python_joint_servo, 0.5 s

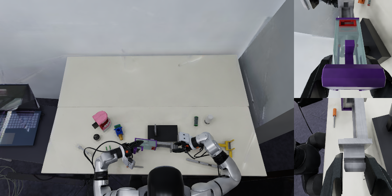R joints -35 -59 24 -15 40 44 68, 225 -73 113, -11 81 -57, 96 -6 -28, 24. L joints -7 42 9 -5 12 -62 -50, 241 94 140, 37 -90 -24, -26 15 -95, 40. Camera -9 57 1138, 45 0 -89, -2 -100 -1
right.servo_j([-0.607, -1.029, 0.411, -0.270, 0.707, 0.763, 1.189])
right.gripper.move(0.024)
left.servo_j([-0.114, 0.736, 0.157, -0.086, 0.213, -1.084, -0.866])
left.gripper.move(0.040)

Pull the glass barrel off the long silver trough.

right.servo_j([-0.615, -1.034, 0.415, -0.266, 0.709, 0.772, 1.191])
right.gripper.move(0.000)
left.servo_j([-0.180, 0.928, 0.155, 0.263, 0.019, -1.343, -0.887])
left.gripper.move(0.000)
